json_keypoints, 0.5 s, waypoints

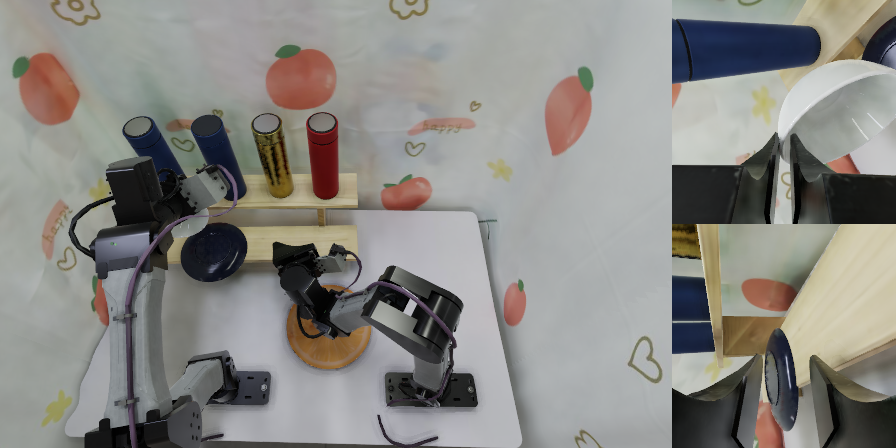R 296 114 116, 94 27 -22, -14 -29 -95, 39. L 288 317 336, 80 16 -58, -46 -46 -76, 8. Camera -126 -29 927, 52 1 -85, 1 -100 -1
{"right": {"points": [183.5, 81.9, 143.2, 300.1, 122.7, 144.1, 291.8, 105.9, 88.7]}, "left": {"points": [192.9, 297.8, 406.2, 282.0, 310.8, 325.6, 295.0, 323.9, 347.1]}}

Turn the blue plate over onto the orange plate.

{"right": {"points": [147.3, 140.1, 126.0, 261.9, 185.0, 135.8, 256.0, 174.6, 78.5]}, "left": {"points": [191.4, 323.4, 418.3, 272.5, 330.1, 329.6, 283.5, 340.5, 342.7]}}
